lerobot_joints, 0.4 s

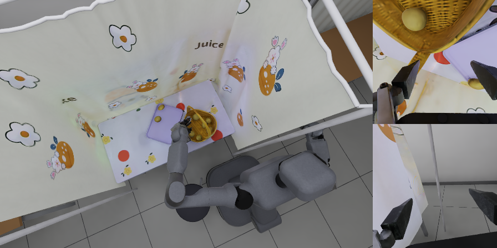R joints -98 64 74 135 40 -34 -24, 418 -328 233, 93 26 -26, 27 -96 0, 88. L joints 117 29 -70 -98 36 -31 19, 573 297 130, 46 -28 -84, -7 94 -35, 77. Camera 233 404 1470, 22 -8 -97, -40 -92 -1
{"right_j1.pos": -98.4, "right_j2.pos": 64.3, "right_j3.pos": 73.7, "right_j4.pos": 135.3, "right_j5.pos": 39.6, "right_j6.pos": -34.1, "right_j7.pos": -24.3, "right_grip.pos": 100, "left_j1.pos": 117.4, "left_j2.pos": 29.3, "left_j3.pos": -69.6, "left_j4.pos": -97.7, "left_j5.pos": 35.7, "left_j6.pos": -30.9, "left_j7.pos": 19.2, "left_grip.pos": 87}

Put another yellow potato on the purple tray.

{"right_j1.pos": -98.4, "right_j2.pos": 64.3, "right_j3.pos": 73.7, "right_j4.pos": 135.3, "right_j5.pos": 39.6, "right_j6.pos": -34.1, "right_j7.pos": -24.3, "right_grip.pos": 100, "left_j1.pos": 122.5, "left_j2.pos": 35.3, "left_j3.pos": -66.5, "left_j4.pos": -102.7, "left_j5.pos": 63.2, "left_j6.pos": -22.8, "left_j7.pos": 4.9, "left_grip.pos": 87}
